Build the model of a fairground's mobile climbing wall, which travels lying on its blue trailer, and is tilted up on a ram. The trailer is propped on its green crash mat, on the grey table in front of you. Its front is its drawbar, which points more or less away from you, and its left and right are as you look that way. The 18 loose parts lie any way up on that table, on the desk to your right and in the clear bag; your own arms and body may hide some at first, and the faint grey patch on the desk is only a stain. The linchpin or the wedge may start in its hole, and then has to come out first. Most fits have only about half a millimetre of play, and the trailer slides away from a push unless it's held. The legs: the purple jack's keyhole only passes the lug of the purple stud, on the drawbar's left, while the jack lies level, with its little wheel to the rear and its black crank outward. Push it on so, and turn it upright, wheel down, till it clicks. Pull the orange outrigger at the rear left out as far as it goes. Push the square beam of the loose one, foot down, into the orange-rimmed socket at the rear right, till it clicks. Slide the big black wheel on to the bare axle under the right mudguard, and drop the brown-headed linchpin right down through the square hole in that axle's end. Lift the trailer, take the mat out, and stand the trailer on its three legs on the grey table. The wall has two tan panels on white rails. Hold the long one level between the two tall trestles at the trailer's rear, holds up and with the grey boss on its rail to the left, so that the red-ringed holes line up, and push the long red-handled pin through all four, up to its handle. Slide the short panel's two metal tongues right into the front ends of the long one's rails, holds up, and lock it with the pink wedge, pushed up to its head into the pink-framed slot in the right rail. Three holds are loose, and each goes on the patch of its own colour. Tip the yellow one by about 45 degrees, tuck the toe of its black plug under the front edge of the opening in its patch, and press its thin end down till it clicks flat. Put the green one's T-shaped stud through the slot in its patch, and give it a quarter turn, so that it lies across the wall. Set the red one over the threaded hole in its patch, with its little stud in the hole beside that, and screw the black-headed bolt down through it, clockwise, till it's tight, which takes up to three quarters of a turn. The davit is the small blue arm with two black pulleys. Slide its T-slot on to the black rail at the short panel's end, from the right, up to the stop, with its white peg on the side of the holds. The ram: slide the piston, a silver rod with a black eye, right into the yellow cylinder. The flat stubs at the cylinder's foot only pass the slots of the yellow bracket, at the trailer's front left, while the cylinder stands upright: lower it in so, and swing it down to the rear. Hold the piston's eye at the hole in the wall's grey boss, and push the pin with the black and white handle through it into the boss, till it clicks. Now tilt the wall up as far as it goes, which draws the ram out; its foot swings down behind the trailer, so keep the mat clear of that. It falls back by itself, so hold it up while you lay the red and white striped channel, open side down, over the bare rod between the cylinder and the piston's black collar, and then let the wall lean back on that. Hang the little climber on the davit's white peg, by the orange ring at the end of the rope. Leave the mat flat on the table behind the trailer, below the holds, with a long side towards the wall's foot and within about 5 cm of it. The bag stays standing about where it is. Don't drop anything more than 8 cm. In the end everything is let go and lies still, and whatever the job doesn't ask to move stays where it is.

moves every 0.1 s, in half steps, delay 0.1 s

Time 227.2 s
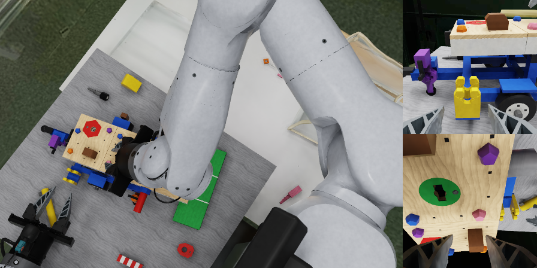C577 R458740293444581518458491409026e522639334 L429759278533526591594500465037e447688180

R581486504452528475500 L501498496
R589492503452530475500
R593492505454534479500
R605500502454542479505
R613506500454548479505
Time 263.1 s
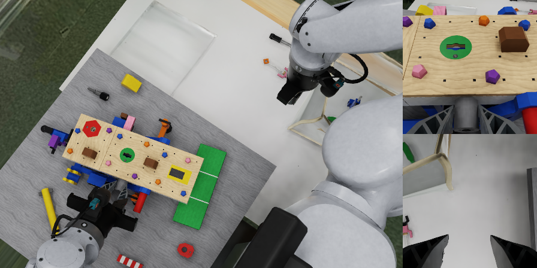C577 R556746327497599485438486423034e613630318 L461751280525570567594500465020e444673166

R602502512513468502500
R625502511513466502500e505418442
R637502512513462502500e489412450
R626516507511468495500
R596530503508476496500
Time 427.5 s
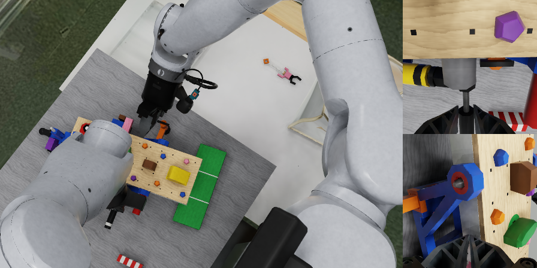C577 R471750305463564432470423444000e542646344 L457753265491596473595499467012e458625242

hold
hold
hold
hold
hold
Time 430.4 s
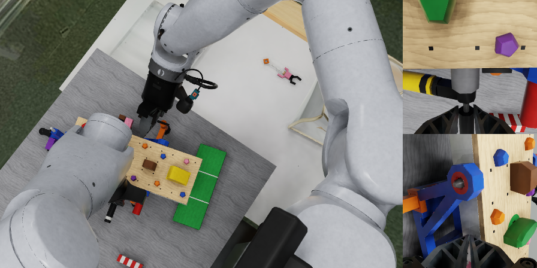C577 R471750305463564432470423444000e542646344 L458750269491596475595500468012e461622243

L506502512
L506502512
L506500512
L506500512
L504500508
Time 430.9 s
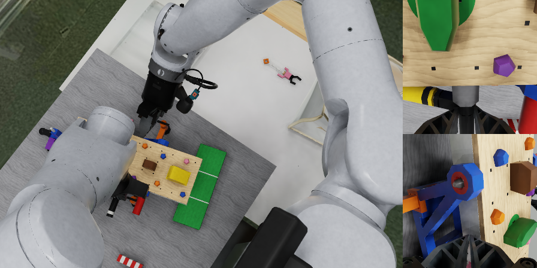C577 R471750305463564432470423444000e542646344 L459750271491596475595500468012e462623245

L504502505
L504502505
L504500505
L504500505
L504500505
L504500505
L504500505
L504500505
L504500505
L504500505
L504500505
L504500505
L504500505
L504500505503500500514
L504500505503500500512
L503500502501500498509
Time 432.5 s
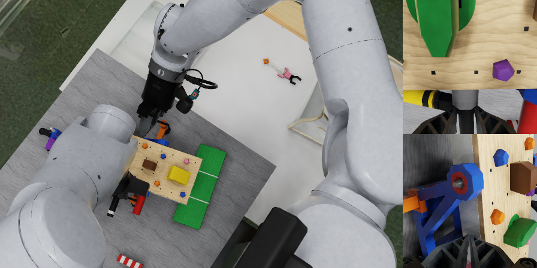C577 R471750305463564432470423444000e542646344 L459750272492596475595500468023e462624245

hold
hold
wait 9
R504492508 L499486504
R509484519 L501470508
R511480525 L505458504501510498500
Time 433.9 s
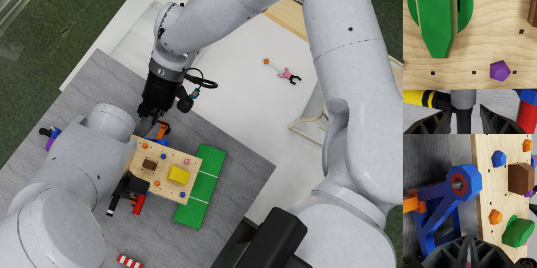C577 R472749305463563432470422444000e542646344 L459749273492597476595500468023e462622244

R513482529 L505456489500520497500
R508490520 L506472467500540493505
R503498512 L506488450501558491505e497460470
R503502507 L510496435500564490506
R503502507 L506498433501564491500
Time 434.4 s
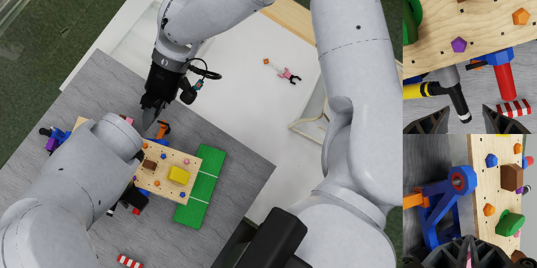C577 R473746308463563432470422444000e545644344 L461742269490598483577497436028e462614239

R503502507 L506504433501564491506
R501502508 L506510433500564490500e485482469
R501502508 L505520432500564490500e482494474
R503502507 L508528431503566490500
R501502506 L508536431503566490500
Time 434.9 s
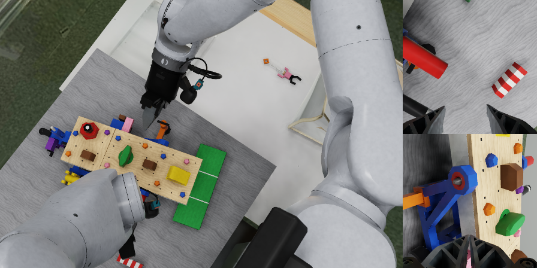C577 R473746309463563432470422444000e545644344 L463747254492600495516496401034e460610233

R501502506 L505540432500564490500
R502502504 L505542435499558492500
R502502504 L505540439500554493500e487526508
R501502506 L504530451499540494500e485522504
R501504506 L504522461499526494500
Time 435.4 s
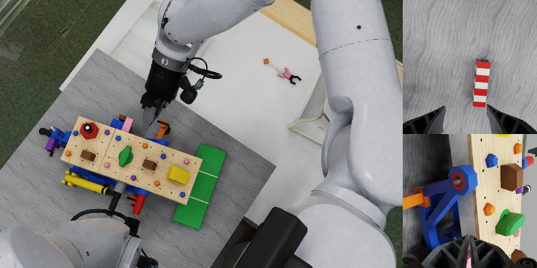C577 R473746309463563432470422444000e545644344 L464755243499600500467500406034e459613235

R501504506 L501510481501514498500
R502502504 L499504487
R502502504 L499500494
R502502504 L497500493
R502502504 L496500495
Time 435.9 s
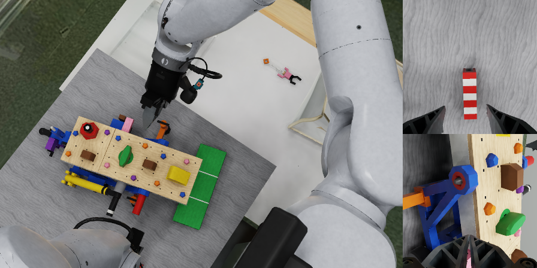C577 R473746309463563432470422444000e545644344 L465757240501600500458501409034e458615235

R502502504 L498500496
R500502503 L498500496
R500502503 L498500496
R500502503 L498500496
R500502503 L498500496
R500502503 L498500496
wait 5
L500510500
L500518500
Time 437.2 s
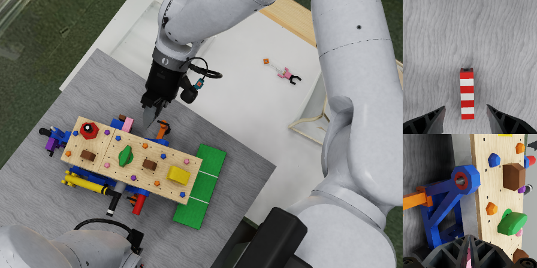C577 R474746309463563432470423444000e545644344 L465758239500600500458500409034e457616236

L500532500
L500540500500498500500
L501542498
L500540500
L500530500
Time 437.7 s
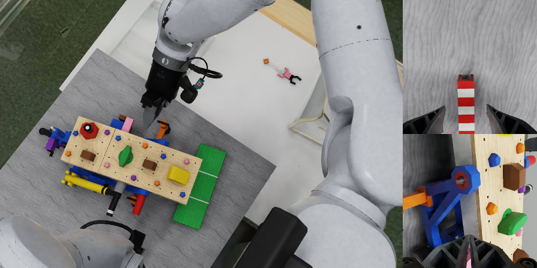C577 R474746309463563432470423444000e545644344 L465767239500600500459500409034e455623238

L500520500
L500512500
L499508502
L499504502
hold
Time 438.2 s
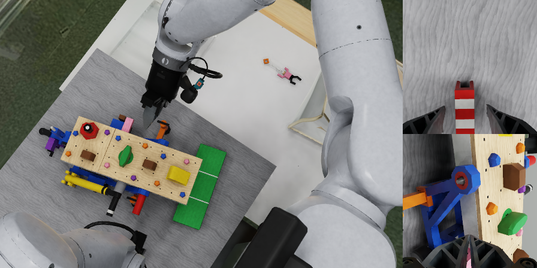C577 R474746309463563432470423444000e545644344 L465770239500600500459500409034e454627239

L499500502500500500466
L499500502500500500466
L499500502500500500480
L499500502500500500486
L499500502500500500486
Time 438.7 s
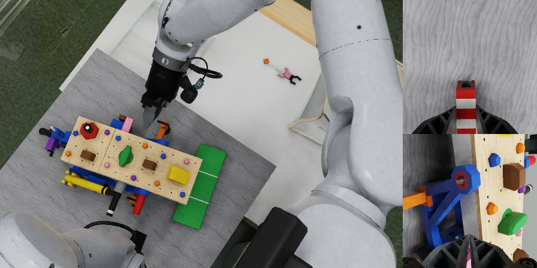C577 R474746309463563432470423444000e545644344 L465770239500600500459500409015e454627239

L502500501500500500486
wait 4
R490496503496502502514 L500486500
R482490504495504504509 L500472500
R469484505492508504518 L498456503498498499490
R459478505491510506512 L495444506
R454478506490512507525 L477430538487486491490
R449476505489512509518 L463422562474474481490
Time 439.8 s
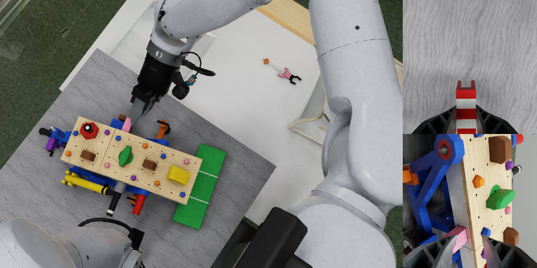C577 R467743312456558432470419451025e544645344 L465760239503600495462497408015e456619237

R444484509487514508523 L441418598479476478490
R439490510486514509515 L443422599484480471490e480506480
R429512510482518512508 L440426600492488467490e464530481
R419528513481520513500 L444428595498496462490
R436536506486516509500 L446436585506502467490
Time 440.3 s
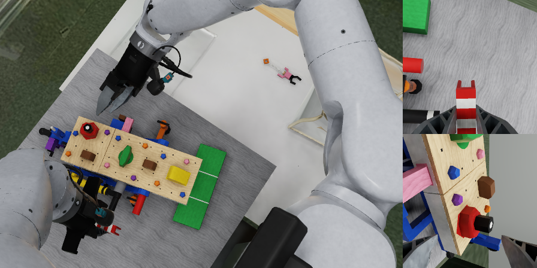C577 R448741317438542434472409469052e538653342 L453738261537590478474488404015e453618232

R451530499488512506500e474560481 L450444575510508475490
R475514497493506503500 L465458556510508483490e464552481
R492506494 L473470544509506487490e463550476
R498498496 L490484527507500490490
R498498496 L496496512
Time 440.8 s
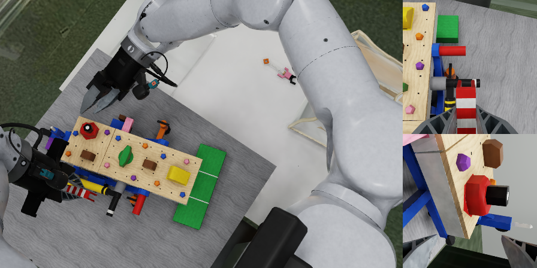C577 R442745317433537436473407474052e534662340 L446728273548585481467498406015e447628230

R498498496
R498498496
R498498496
R498498496
R498498496
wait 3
R495504494
R488508489
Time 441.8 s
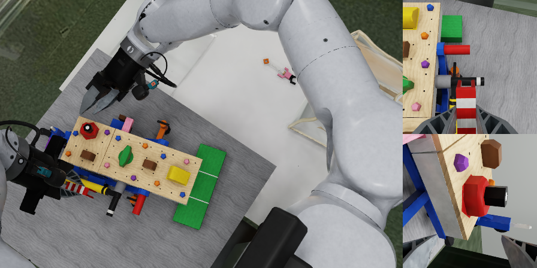C577 R442745317433537435473407475052e533663339 L446727274549585482467499406015e447629230

R480514483
R475518477
R481508479501498506500
R489496485501496508500
R497470493502490521500
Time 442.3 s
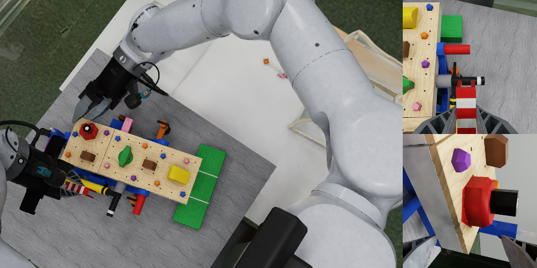C577 R438747313433536435475407474052e530665337 L446727274549585482467499406015e447629230

R504448495504482532500
R512440497506480536495
R517438500509478539495
R523436499512476541494
R527438497515476541500
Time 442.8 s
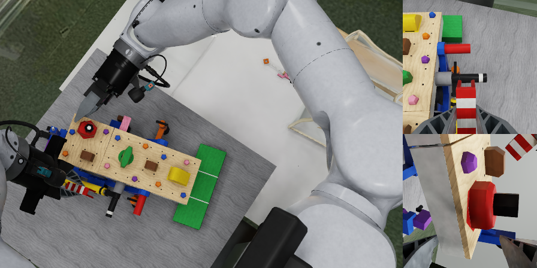C577 R441732310438518423514407466048e531664338 L446727274549585482467499406015e447629230

R532440496516476539500
R535442496516476539500e524484515
R539444494517476537495e530482517
R540444492519478538495
R546448491522478538495
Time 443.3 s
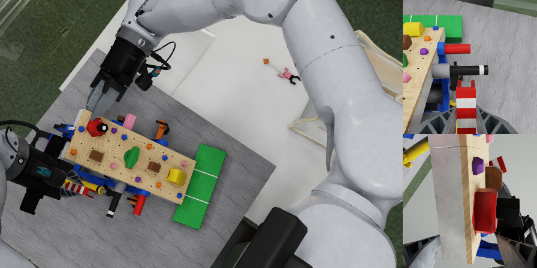C577 R451719307452513413553425460042e536658341 L446727274549585482467499406015e447629230

R549450491522478538500
R553456489525478538500
R555460488527478537500
R557466489530480534495
R558470488531482535495e572464513
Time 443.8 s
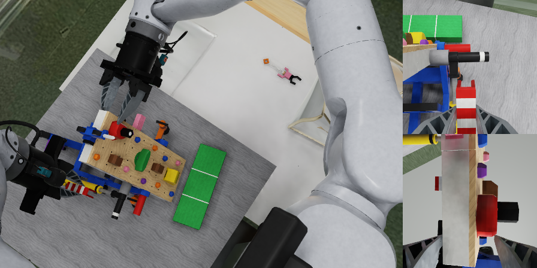C577 R463710304465519408579454460040e545649344 L446727274549585482467499406015e447629230

R559476486531484535494e580470509
R561480485530488534495
R544486490521492522500
R528490496511496513500
R516494499509498509500
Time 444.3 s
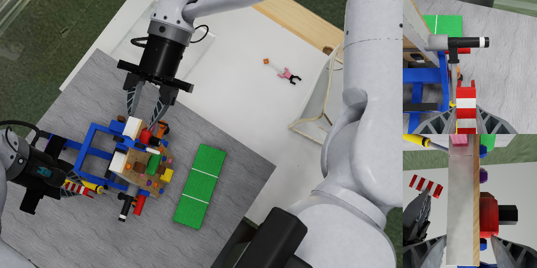C577 R476706300469534411592486463034e561642346 L446727274549585482467499406015e447629230

R514496498509498509500
R511496498507498507500
R510498500504500505500
R504498501
hold
